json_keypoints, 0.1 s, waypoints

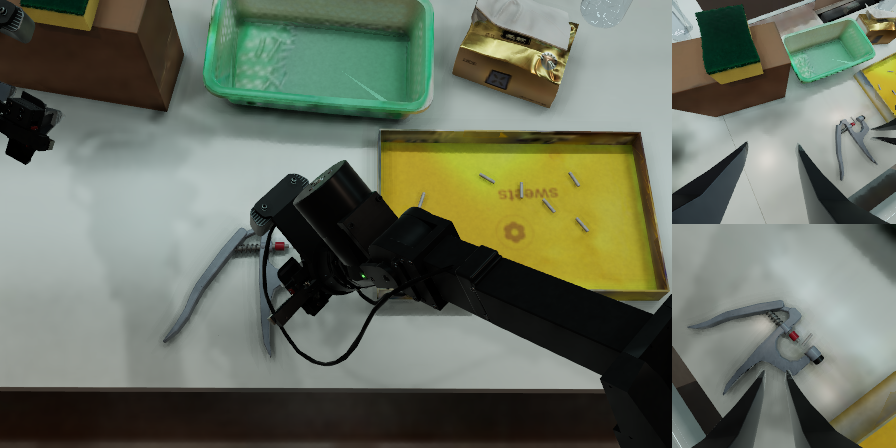R 284 29 43, 20 44 -88, 74 -66 -16, 22. L 400 290 201, 53 -33 -78, -49 -87 4, 52. Camera 3 3 850, 39 -2 -92, 0 -100 2
{"right": {"points": [259.7, -23.4, 148.0, 268.3, 42.9, 46.2, 299.5, 15.0, 39.5]}, "left": {"points": [337.0, 329.6, 295.2, 382.5, 258.4, 202.7, 418.0, 321.1, 200.0]}}

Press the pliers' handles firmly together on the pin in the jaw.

{"right": {"points": [241.3, -50.8, 126.7, 231.2, 42.7, 48.1, 280.0, 31.5, 44.5]}, "left": {"points": [289.9, 311.8, 235.4, 328.2, 233.5, 148.8, 365.5, 271.7, 147.1]}}
